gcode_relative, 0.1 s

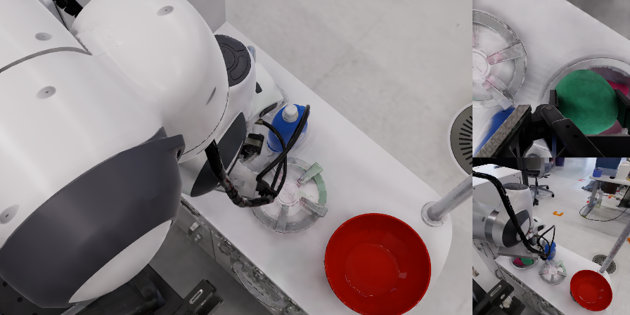R 538 69 77, 0 6 -100, -54 84 5, 56. Camera 322 -206 1036, 23 24 -94, 72 -69 0

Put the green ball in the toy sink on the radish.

G91 G1 X0.7 Y5.4 Z-6.6 A0.0 B0.0 C2.0 S16.0
